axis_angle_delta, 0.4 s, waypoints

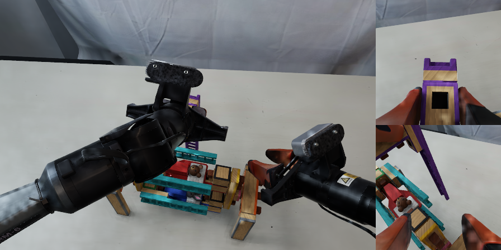R 234 -135 291, 59 62 -52, 58 -77 -26, 44. L 308 8 323, 71 -18 -68, -24 -97 1, 31. Camera -7 -9 758, 55 3 -83, 5 -100 0

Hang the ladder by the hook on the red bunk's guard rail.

right position: -0.1 -0.9 -3.5; rotation: 0.60 0.47 -0.65 10.6; gripper: 4.6
left position: -0.6 0.5 -4.5; rotation: 0.13 0.54 0.83 5.7; gripper: 0.0
